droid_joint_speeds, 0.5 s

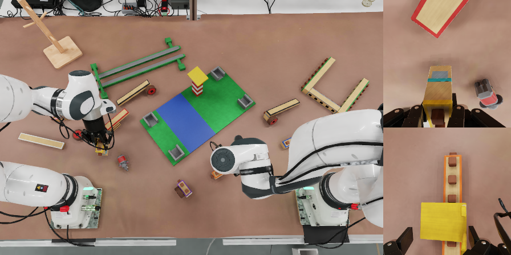R joints 85 8 -8 -147 -22 144 156, 129 -143 45, 18 -23 -96, -85 -53 -3, 84. L joints -10 -7 -13 -163 -12 127 -8, 191 417 70, -50 3 -87, -7 -100 0, 32. Camera -87 15 1036, 35 1 -94, -1 -100 -1

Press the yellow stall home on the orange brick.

[0.00, 0.00, 0.00, 0.00, 0.00, 0.00, 0.00, 0.03, 0.00, 0.00, 0.00, 0.00, 0.00, 0.00, 0.00, 0.99]
